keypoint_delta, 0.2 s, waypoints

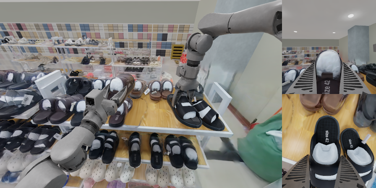R 241 414 533, 0 100 4, 96 -1 26, 95. L -118 287 500, 24 -9 97, 97 1 -24, 80. Base. Camera 515, 0 55 84, 100 0 0

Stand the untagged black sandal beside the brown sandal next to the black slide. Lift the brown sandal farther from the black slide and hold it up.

R500500500539500511461500489 L469482498464498508543500490 B500500500
